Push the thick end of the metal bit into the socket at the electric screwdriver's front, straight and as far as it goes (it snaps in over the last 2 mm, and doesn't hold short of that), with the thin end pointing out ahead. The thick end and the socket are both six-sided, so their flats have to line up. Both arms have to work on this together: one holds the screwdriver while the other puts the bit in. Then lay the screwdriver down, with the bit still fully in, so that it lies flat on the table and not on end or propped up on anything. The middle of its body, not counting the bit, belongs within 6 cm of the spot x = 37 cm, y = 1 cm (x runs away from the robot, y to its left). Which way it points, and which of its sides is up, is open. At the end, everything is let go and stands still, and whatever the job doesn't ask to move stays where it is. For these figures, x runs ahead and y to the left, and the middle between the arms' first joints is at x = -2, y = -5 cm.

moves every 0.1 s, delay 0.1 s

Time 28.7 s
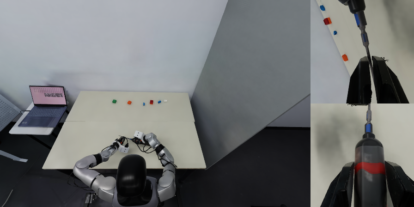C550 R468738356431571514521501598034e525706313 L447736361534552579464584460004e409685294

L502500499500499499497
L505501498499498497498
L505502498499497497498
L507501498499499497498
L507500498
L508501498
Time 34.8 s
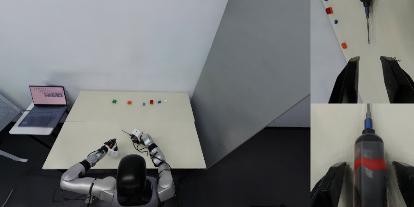C550 R463750367439572532547501588057e512705313 L432728351533551579468585458025e404675279

R498497501
R501484499
R503470498
R508462493
R514465488
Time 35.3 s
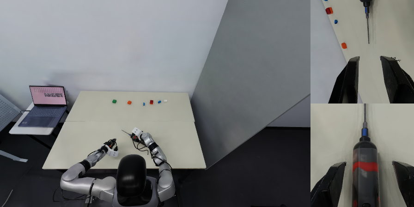C550 R464744368439572534547499588057e515705314 L432728351533551579468585458025e404675279

R520468484
R523473481
R516484486
R505492491
R499499496
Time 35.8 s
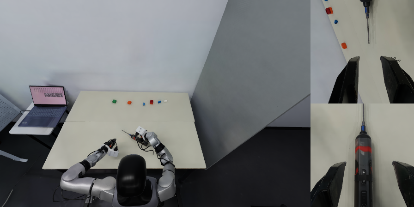C550 R472732363439572534547498588057e524705314 L432728351533551579468585458025e404675279

hold
R502501500
hold
hold
hold
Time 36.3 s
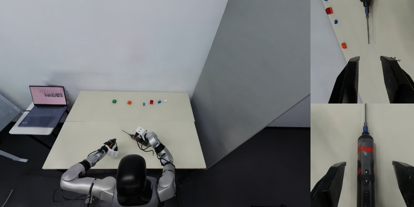C550 R472732362438572533547499588057e524705314 L432728351533551579468585458025e404675279

hold
hold
hold
hold
hold
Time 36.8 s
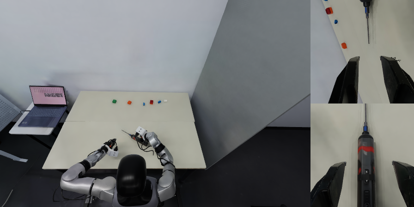C550 R472732362438572533547500588057e524705314 L432728351533551579468585458025e404675279

hold
hold
hold
hold
hold
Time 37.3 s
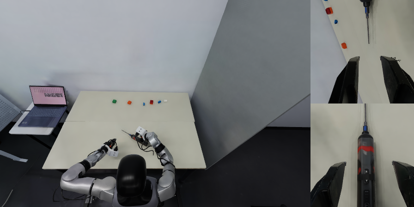C550 R472732362438572533547500588057e524705314 L432728351533551579468585458025e404675279

hold
hold
hold
hold
hold
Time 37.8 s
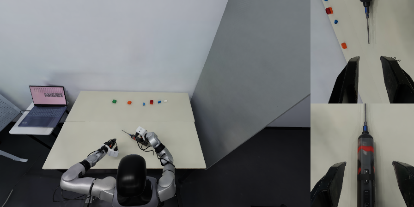C550 R472732362438572533547500588057e524705314 L432728351533551579468585458025e404675279

done
